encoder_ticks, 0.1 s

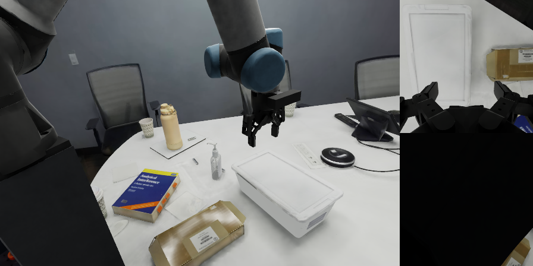R joints -222 -41 112 -161 -90 74, 497 -272 305, 0 0 -100, -89 45 0, 85. Camera -77 -452 645, 72 52 -46, 54 -84 -11
-482,1583,3320,219,1025,2894,85

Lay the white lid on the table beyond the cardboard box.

-484,1698,3276,147,1025,2899,85
